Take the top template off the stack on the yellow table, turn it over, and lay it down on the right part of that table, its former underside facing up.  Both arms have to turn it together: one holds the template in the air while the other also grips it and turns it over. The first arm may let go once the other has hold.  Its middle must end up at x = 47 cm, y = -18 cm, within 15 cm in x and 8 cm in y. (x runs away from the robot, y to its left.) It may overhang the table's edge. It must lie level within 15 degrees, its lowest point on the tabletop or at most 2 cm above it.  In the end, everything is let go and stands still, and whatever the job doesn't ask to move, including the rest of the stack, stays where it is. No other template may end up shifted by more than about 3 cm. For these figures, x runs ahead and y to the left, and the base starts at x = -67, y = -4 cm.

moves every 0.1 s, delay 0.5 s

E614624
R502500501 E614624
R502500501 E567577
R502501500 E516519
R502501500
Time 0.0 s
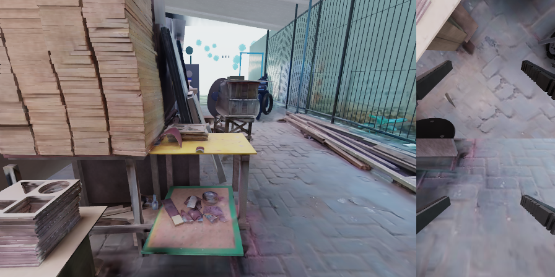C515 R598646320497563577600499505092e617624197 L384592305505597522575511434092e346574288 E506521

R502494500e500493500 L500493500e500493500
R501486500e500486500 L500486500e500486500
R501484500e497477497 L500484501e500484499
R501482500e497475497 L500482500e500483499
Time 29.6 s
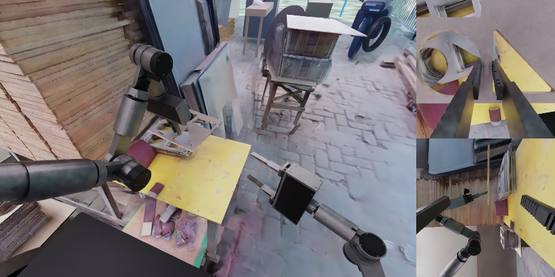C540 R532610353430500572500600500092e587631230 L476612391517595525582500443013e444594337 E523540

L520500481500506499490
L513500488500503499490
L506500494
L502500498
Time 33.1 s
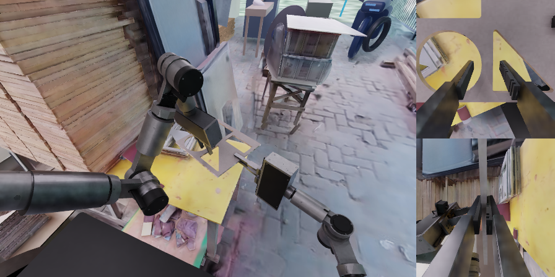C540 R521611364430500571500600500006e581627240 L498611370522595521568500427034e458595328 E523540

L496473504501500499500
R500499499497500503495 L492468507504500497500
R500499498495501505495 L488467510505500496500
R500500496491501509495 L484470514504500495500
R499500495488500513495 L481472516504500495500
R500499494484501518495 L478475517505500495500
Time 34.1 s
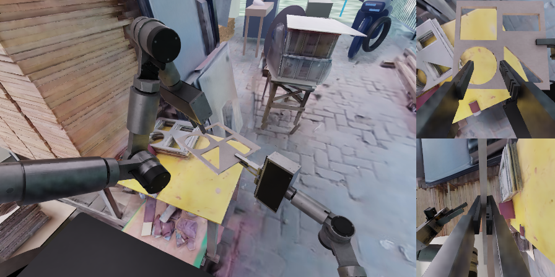C540 R522611363431500572486598487006e580628238 L491590376530591528569500427034e456584335 E523540

R499500488474501530495 L489494508502500498500
R499500488473501531495 L495497504
R499500488473502530495
R499502488473502530495
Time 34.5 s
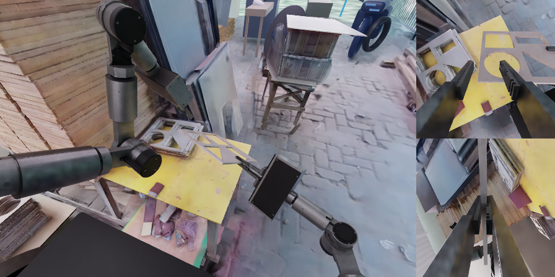C540 R521611359432500573451574454006e576629234 L481583383535588533569500427034e450581341 E523540

R499505488474501531495 Le492500504
R499509489474501531495 Le490500504
R498512489474501531495
R499515490474502532495
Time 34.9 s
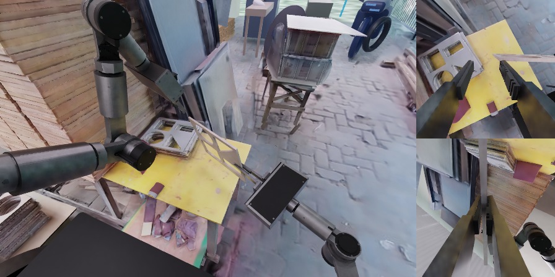C540 R521611354434500575426519435006e569630228 L478581386536587535569500427034e446580343 E523540

R499518492474502532495
R499521493475501531495
R499523494475501531495
R499524496478501528495 Le490499504
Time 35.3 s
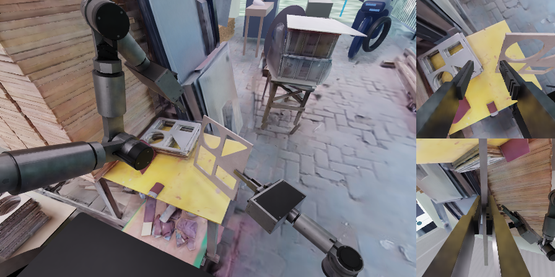C540 R521614349435500576431456442006e560629222 L478581386537586535568500427034e444580343 E523540

R499524498481501524495 Le488499505
R500522499485501520495
R500519500488501516495e490493503
R500515500491501512495e491493504
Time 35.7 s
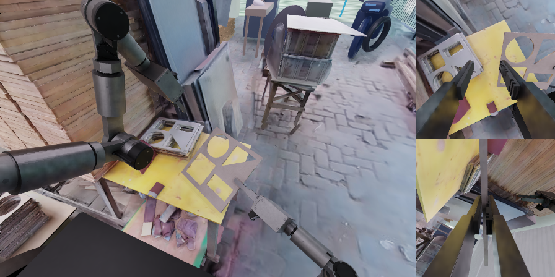C540 R521623346437501578464411471006e553627218 L478581386537586535568500427034e443580344 E523540

R499512500494501508495
R500509500497500504495
R500506500 Le489499504
R500502500 Le490499504
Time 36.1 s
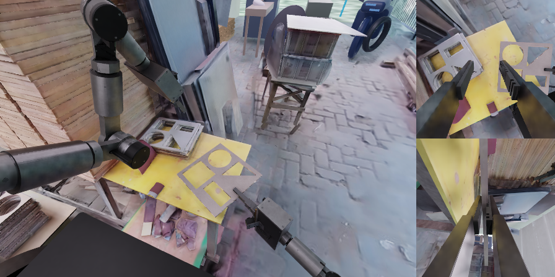C540 R521634346438501578494400496006e550625217 L478581386537586535568500427034e441580345 E523540

hold
Re496497501
Re496497501
hold
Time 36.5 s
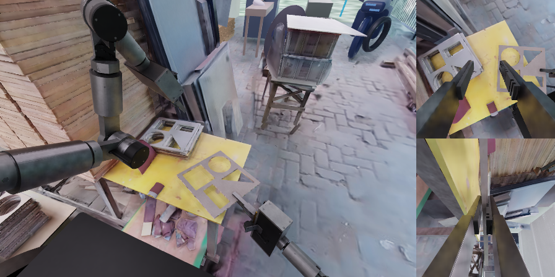C540 R520638345438500579501400501006e548624218 L478581386537586535569500427034e441580345 E523540

hold
hold
hold
hold
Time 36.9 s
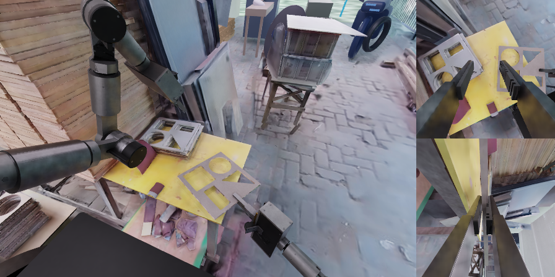C540 R521638345438501579501400502006e548623218 L478580386537586535569500427034e439580346 E523540

hold
hold
R500502500
R500503500
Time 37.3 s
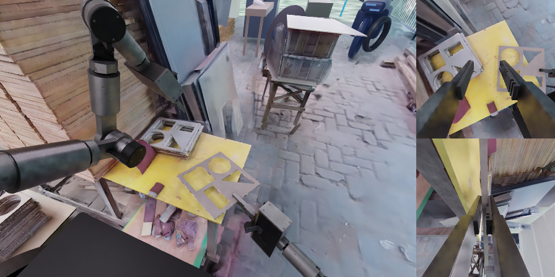C540 R521638345438501579501400502006e547623219 L478581386537586535569500427034e439580346 E523540

R500506500
R500510500
R500510500
R500510500
R500508500
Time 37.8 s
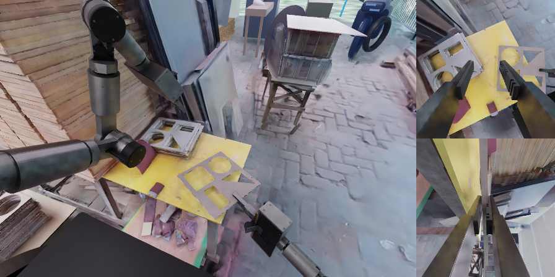C540 R521639345438500579501400501006e548623219 L478581386537586535569500427034e438580346 E523540

R500504500
hold
hold
hold
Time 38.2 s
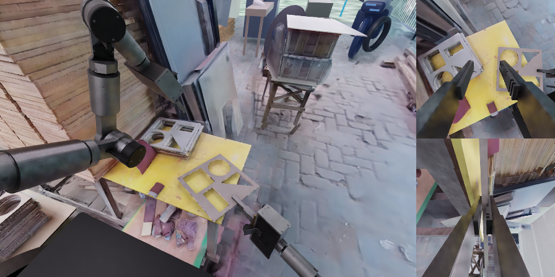C540 R520643345438500579501400501006e548624219 L478581386537586535569500427034e438580346 E523540

hold
R501500500500501499520
R501500500500501499520
R500500500500500500513
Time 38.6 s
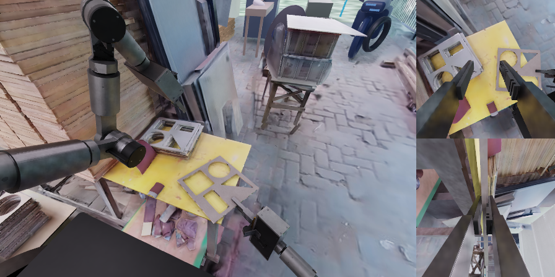C540 R520644345438500579501400501006e549624219 L478581386537586535569500427034e438580346 E523540

hold
hold
hold
hold
R505499493500500500515
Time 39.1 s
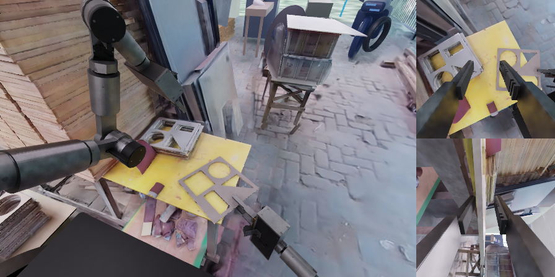C540 R521644345439500579501400501025e549624219 L478581386537586535569500427034e438580346 E523540

R510499487500500500515
R514501481500500500506
R517501477
R515501479
R513500483
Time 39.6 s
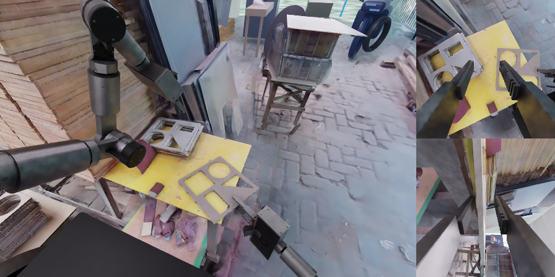C540 R521643344439500579500400501034e549624218 L478581386537586535569500427034e438580346 E523540

R507500491
R501501498e496497502
Re496497504
hold
